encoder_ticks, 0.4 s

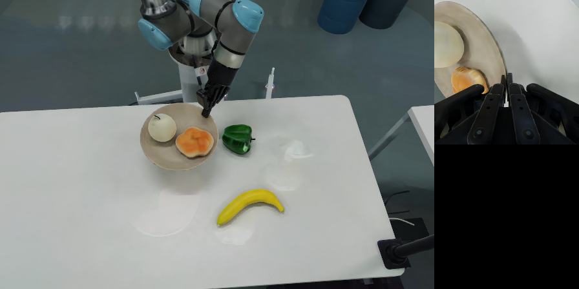R joints 149 -75 -138 -57 59 179, 391 136 113, 42 -26 -87, -75 43 -50, 5. Camera 883 277 854, -47 -10 -88, -23 97 1
3738,1198,475,1398,2722,4083,5

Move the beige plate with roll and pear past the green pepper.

3943,1132,562,1261,2740,4318,0
